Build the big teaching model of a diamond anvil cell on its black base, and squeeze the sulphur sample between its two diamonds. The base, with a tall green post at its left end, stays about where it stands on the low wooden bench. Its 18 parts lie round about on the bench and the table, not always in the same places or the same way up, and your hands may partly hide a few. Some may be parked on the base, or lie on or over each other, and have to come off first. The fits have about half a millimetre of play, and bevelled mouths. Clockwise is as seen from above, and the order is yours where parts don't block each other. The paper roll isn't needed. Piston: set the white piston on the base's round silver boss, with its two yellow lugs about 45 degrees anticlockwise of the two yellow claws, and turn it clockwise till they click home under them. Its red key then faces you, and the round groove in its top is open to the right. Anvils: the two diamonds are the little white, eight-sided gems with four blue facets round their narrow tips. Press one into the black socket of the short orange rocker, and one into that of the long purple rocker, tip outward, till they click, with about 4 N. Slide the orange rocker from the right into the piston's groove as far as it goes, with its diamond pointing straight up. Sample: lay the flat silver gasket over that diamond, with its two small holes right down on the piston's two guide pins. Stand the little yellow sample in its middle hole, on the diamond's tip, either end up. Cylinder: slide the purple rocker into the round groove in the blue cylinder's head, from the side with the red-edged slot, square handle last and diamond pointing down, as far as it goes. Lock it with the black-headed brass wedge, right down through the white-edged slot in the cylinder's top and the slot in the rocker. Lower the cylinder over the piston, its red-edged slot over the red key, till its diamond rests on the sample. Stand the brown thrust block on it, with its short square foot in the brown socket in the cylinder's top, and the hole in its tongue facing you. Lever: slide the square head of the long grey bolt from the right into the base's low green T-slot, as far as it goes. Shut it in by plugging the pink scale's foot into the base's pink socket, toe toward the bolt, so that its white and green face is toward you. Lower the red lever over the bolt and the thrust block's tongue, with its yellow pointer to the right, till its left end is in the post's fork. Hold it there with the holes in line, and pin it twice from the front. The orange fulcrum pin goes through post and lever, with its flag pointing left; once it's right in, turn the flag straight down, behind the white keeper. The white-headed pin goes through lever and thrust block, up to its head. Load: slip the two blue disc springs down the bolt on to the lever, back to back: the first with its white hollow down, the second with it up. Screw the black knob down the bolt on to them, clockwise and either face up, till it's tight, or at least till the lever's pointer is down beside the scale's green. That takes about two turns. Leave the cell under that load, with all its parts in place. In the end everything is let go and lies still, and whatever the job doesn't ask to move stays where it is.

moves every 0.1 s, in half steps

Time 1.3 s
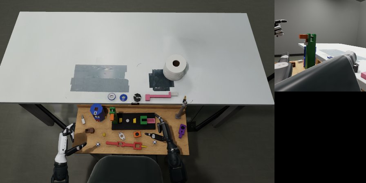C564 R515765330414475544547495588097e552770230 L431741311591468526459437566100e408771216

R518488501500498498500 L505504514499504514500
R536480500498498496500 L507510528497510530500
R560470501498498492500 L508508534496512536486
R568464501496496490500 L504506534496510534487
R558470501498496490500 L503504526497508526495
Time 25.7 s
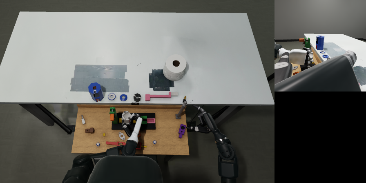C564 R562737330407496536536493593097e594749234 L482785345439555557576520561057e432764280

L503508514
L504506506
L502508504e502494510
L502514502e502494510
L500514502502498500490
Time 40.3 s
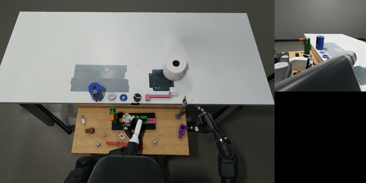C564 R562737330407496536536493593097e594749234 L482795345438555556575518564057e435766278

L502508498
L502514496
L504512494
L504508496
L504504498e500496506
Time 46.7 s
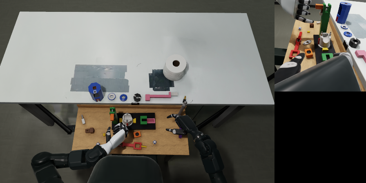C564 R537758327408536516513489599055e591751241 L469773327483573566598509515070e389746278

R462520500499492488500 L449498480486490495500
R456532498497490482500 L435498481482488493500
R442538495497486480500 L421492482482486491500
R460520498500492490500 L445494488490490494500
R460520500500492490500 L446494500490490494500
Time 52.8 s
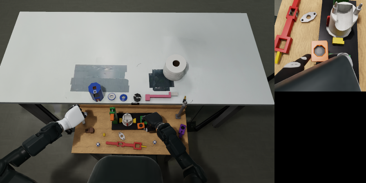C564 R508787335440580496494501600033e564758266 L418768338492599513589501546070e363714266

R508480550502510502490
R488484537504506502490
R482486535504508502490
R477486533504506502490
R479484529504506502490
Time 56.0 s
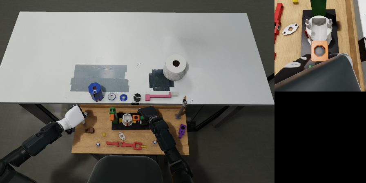C564 R499784345439579502503500600033e549759270 L418768338492599513589501546070e363714266

R482498501e470506495
R482498501e468506495
R480500497
R486502495
R496504498
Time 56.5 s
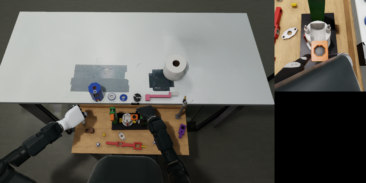C564 R497783345439579503504500600033e545760270 L418768338492599513589501546071e363714266

R496504498
R496502498
R496502498
R496502498
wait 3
R498500498
R496500498
R490500498
R486500501
R480498501
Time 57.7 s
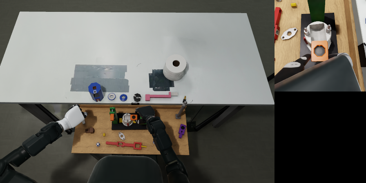C564 R495784345439579502504500600033e543760270 L418768338492599513589501546071e363714266

R478498499e472502497
R482498501e472502497
R484496501
R490496500
hold
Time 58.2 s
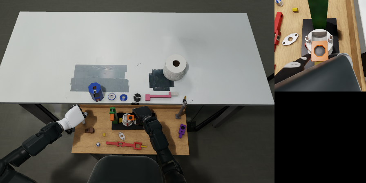C564 R491784344439579501503501600033e539760270 L418768338492599513589501546071e363714266

R502500504
R504500504
R504498502
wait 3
R502500502500502500521
R500500502500502500521
R500500500500500500513
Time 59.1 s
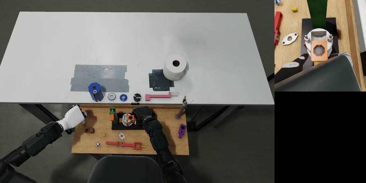C564 R492784345439579502504501600043e539760270 L418768338492599513589501546071e363714266

R500500498500500500505
hold
hold
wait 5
R518500501
R538498500
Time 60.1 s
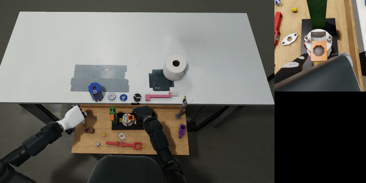C564 R492784345439579502504500600044e539760270 L418768338492599513589501546071e363714266

R532514495
R517530487
R503528486500500500460
R500516490498500500460
R498508494498500500477
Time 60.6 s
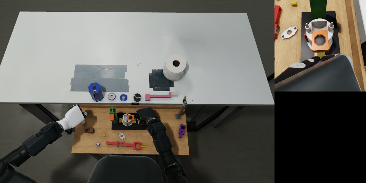C564 R496786344438579504505500600001e542761267 L418768338492599513589501546071e363714266

R498504498
R498502498
R498504498
R488500501
R478498501
R470496501
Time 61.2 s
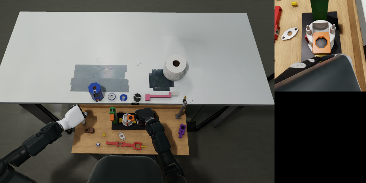C564 R494787343439579503505500600000e541761267 L418768338492599513589501546071e363714266

R470496501
R474494503
R478496501
R480496501
R484498503
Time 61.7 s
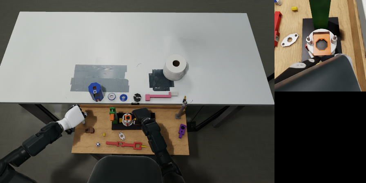C564 R490787343439579502505501600000e537761268 L418768338492599513589501546071e363714266

R484494501502498500500
R486492499502496502500
R488492501
R492496500
R494494500
R494494500
R494496500
R494496500
R494496500
R494496500
R496496500
R496498500
R504502502500502500500
R514506501
R534506500500500498500
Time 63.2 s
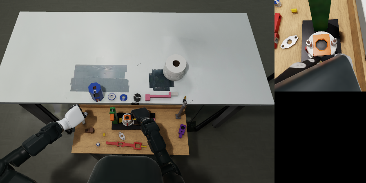C564 R489787343438579502504500600000e538761268 L418768338492599513589501546071e363714266

R556506497
R571486477500490494540
R582470456502482492540
R548470448504482492532
R512480447502486492512
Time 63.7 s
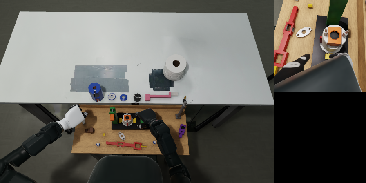C564 R497780336440580496491498600038e547762266 L418768338492599513589501546071e363714266

R479486443500484494507
R460488446500482494500
R450494450500482496500e498500498
R446498454502484496500e498498504
R450498460502484496500
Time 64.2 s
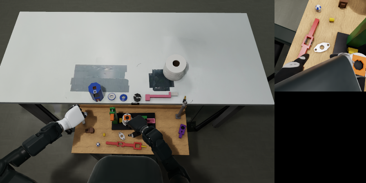C564 R485778322443581486474499597040e546762265 L418768338492599513589501546071e363714266

R448498466502484496500
R442498467502484496500
R438498465502484496500
R436498467502484496500e477492517
R437498469502484496500e479488523
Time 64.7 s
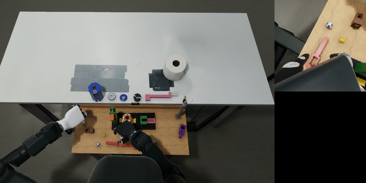C564 R470777313448582478459499591040e539762266 L418768338492599513589501546071e363714266

R441500475504484496500
R439500475504484496500
R435502471502484496500
R431502475502484496500
R429506479504482496500e463480528
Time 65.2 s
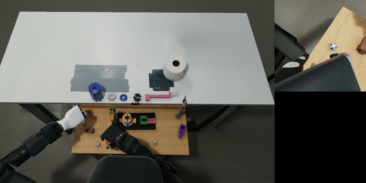C564 R454778306453584471446499584040e531759270 L418768338492599513589501546071e363714266

R429508481504482496500e465476532
R453524514504482496500
R474538543504484496500
R490544550504486494500
R500544538502490494500
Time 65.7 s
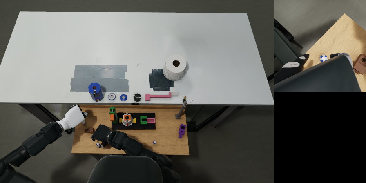C564 R444784308459585466434498575040e526754277 L418768338492599513589501546071e363714266

R503538524502492494500e505480528
R505534514502494496500e509484524
R509530516504496494500
R515522517
R510518510
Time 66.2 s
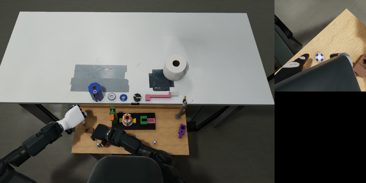C564 R443790311462585464430499571040e526751281 L418768338492599513589501546071e363714266

R506518504
R506522502e508494510
R506522500500500498500e508494510
R510520508
R513516511
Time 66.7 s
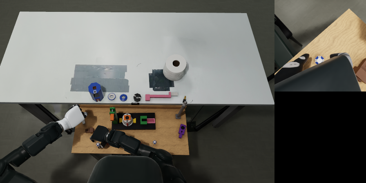C564 R442793310462585464429498570040e526750282 L418768338492599513589501546071e363714266

R510512510
R510508506
R510508506
R510506506
R510506506
R508506506
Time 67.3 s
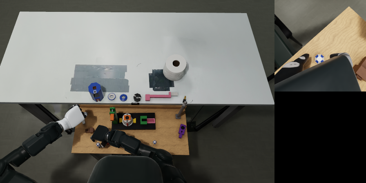C564 R442794310462585464429499571040e526750282 L418768338492599513589501546071e363714266

R506504504
R502502502
hold
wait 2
R498508498
R498514496
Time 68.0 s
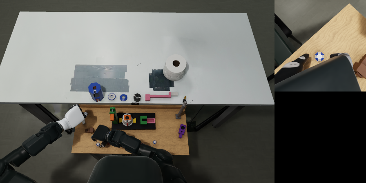C564 R443795311463586465430499571040e526751282 L418768338492599513589501546071e363714266

R498514496
R498514494
R498514494500498500500
R498516492e502494508
R496516494e502494508
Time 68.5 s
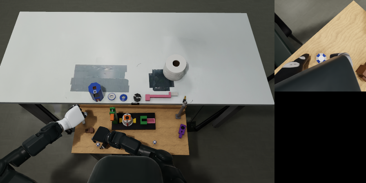C564 R443799310463586464429499571040e526751281 L418768338492599513589501546071e363714266

R500510500
R500500504
hold
R498498502500500502460
R500498502500500500460
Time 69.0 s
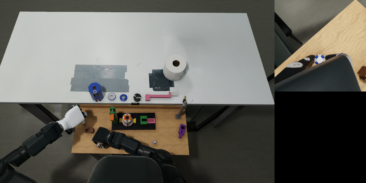C564 R443800309464586464429499570018e526750282 L418768338492599513589501546071e363714266

R500498500500500500483
R498498500500500500486
R500500500500500500486
R500500500500500500486
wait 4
R500476500
R500450500
R512418491
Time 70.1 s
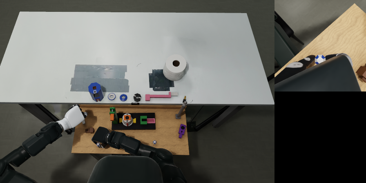C564 R444794308465586463429501570018e528750283 L418768338492599513589501546071e363714266

R523398485
R541396472
R554402464
R575414479
R592422500
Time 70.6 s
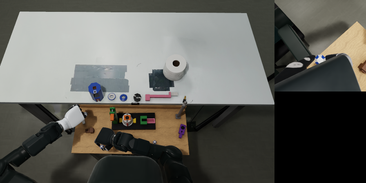C564 R455771301464586463428500569018e539748286 L418768338492599513589501546071e363714266

R591450530
R582472544
R578484549
R554490534
R550494538e553468516
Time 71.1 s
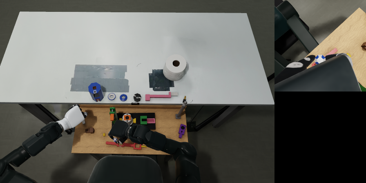C564 R471765308464586464429500571018e552744289 L418768338492599513589501546071e363714266

R554496542e557464515
R569496557
R556500548
R550498546
R552498550
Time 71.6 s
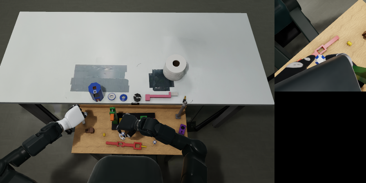C564 R482765317464586463428499569018e563737291 L418768338492599513589501546071e363714266

R561498561
R546500548
R538498550
R537496556500498500490e519456521
R541494570e517446527
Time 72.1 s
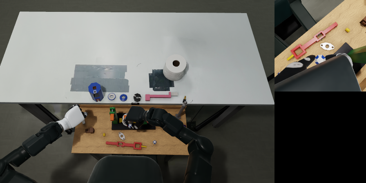C564 R490765327463585462428499569018e568732293 L418768338492599513589501546071e363714266

R537494556
R500496554
R466504554
R450504554e442464541
R457498534e459462534
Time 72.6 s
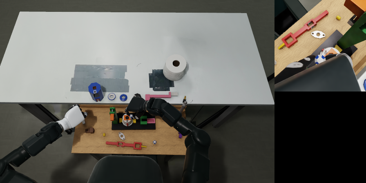C564 R491767341464586463430500571018e564724299 L418768338492599513589501546071e363714266

R471506523
R477516519
R480528511
R480528505e478490511
R484518501e488482511
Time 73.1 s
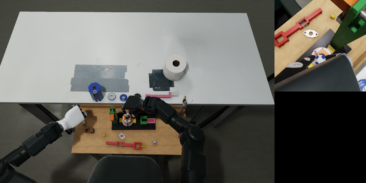C564 R486772344464586463428500570018e557722302 L418768338492599513589501546071e363714266

R494512502
R494504504
R496512502
R498518498
R498520498e498488506
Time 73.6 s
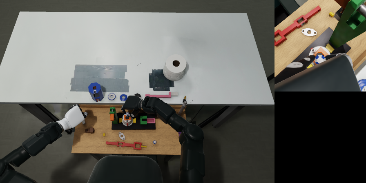C564 R485773345464586464429499570018e556720303 L418768338492599513589501546072e363714266

R498516494e500484508
R502506500
R498494506
R498496504
hold
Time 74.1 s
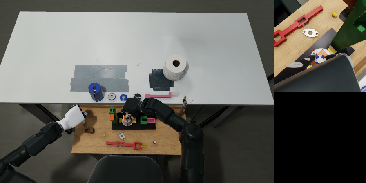C564 R485776344465586463427500569018e556719304 L418768338492599513589501546072e363714266

hold
R500508502500504500490
R500516502500506498490
R498520500
R498522498500504498490
R498522498e496496502
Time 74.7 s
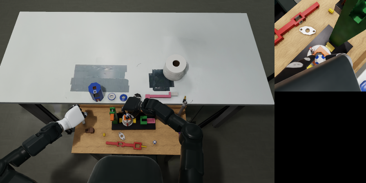C564 R485778346463586465431500572018e556720304 L418768338492599513589501546072e363714266

R498520494e496492504
R500516496
R496508500
R498508498
R496504496
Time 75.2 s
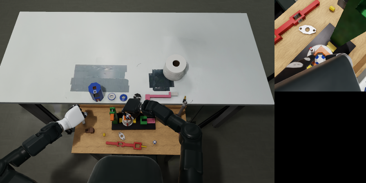C564 R485781345464586465431500573018e555719304 L418768338492599513589501546072e363714266

R498504496
R498504496
R498504496
R498502496
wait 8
R500498498
R500496496
R500502494
R500510496
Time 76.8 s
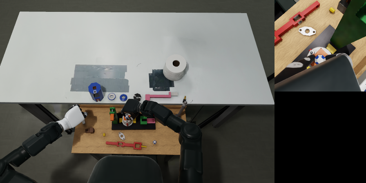C564 R484781344464587465431500572018e555719304 L418768338492599513589501546072e363714266

R500510496
R502508498e498492504
Re498488504
hold
R502496502
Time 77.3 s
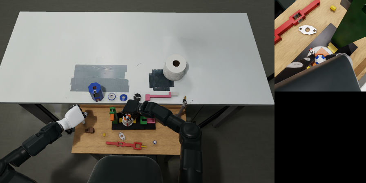C564 R485782344464587466431500572018e555719304 L418768338492599513589501546072e363714266

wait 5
R502502500
R508508500
R510508502
R508506502500500498521
R508506502500500496521
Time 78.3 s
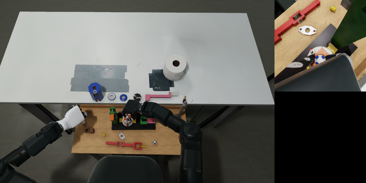C564 R485782344464587466431500572023e555719304 L418768338492599513589501546072e363714266

R506504502500500498517
R506504502500500498506
R506504502
R504504502
R504504502
R504504500
R504502502
R502502500
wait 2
R494496498
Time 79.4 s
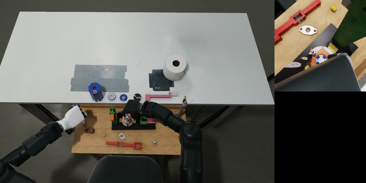C564 R485782344464587465431500572029e555718304 L418768338492599513589501546072e363714266

R484488499500500502500
R488466499
R496444500502496504500
R506438490508480504500
R520440489516470501500
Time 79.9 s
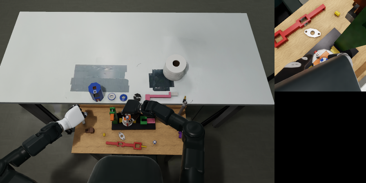C564 R486777342468587464426500567030e558714305 L418768338492599513589501546072e363714266

R523450477518464499500e534442508
R523458469516464499500e532440509
R516480463516462499527
R508496462518462501527
R498512460518460499516
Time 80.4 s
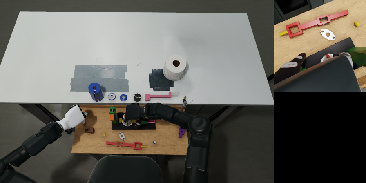C564 R492775333480593468409494540052e562704307 L418768338492599513589501546072e363714266

R486518461516460499505
R478524465514460499500
R470526463514460499500
R467530467514460499500
R465532470512460501500e440498511
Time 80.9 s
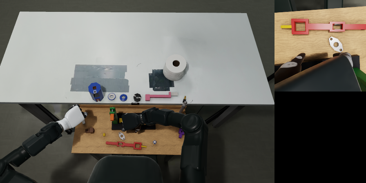C564 R491783327492596475401494512053e556702309 L418768338492599513589501546072e363714266

R459532474512460499500e428498511
R453526482514460499500
R456508490508474502500
R460506492506480502500
R464508496506478502500e438490503
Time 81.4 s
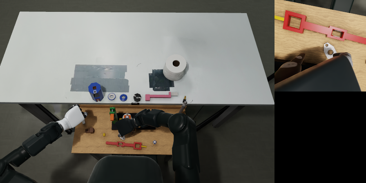C564 R485790325499598482401497486053e543703310 L418768338492599513589501546072e363714266

R466508496506478502500e432486503
R462502498506480502500
R464494498504488504500
R476500497502492502500
R482504497502490502500e460492498
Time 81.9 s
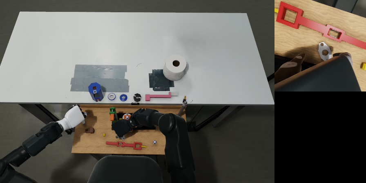C564 R481793326502599486403498474053e533703311 L418768338492599513589501546072e363714266

R480506497502490502500e456494496
R474504497504488500500
R470498497502490504500
R480498495500494504500
R490498492
